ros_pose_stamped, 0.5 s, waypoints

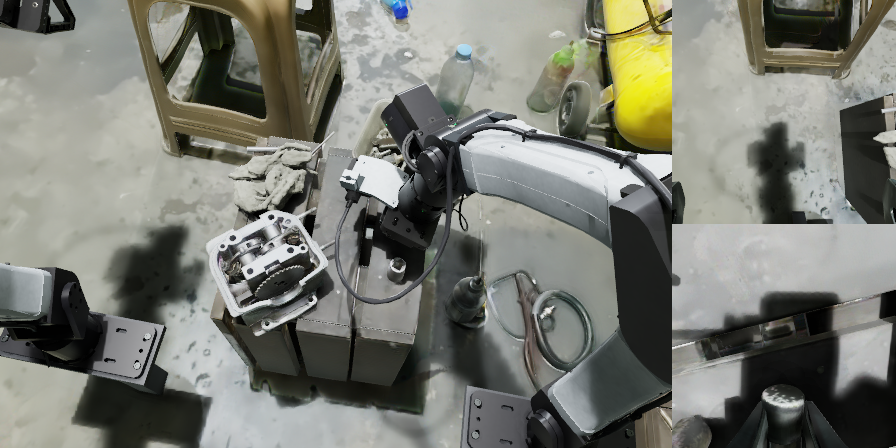R 231 -81 33, 5 25 -97, 98 -19 0, 19. L 272 354 301, 47 1 -88, 0 -100 -1, 98. Camera -106 -61 701, 44 9 -90, 19 -98 0
right_pose: {position: {x: 0.2310, y: -0.0809, z: 0.0326}, orientation: {x: -0.766, y: -0.630, z: -0.096, w: 0.081}}
right_gripper: {position: 0.0186}
left_pose: {position: {x: 0.2719, y: 0.3543, z: 0.3014}, orientation: {x: -0.970, y: 0.000, z: -0.243, w: 0.005}}
left_gripper: {position: 0.0982}

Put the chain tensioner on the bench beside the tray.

right_pose: {position: {x: 0.2286, y: -0.0820, z: 0.0226}, orientation: {x: -0.769, y: -0.627, z: -0.092, w: 0.078}}
right_gripper: {position: 0.0000}
left_pose: {position: {x: 0.2718, y: 0.3543, z: 0.3014}, orientation: {x: -0.970, y: 0.000, z: -0.243, w: 0.005}}
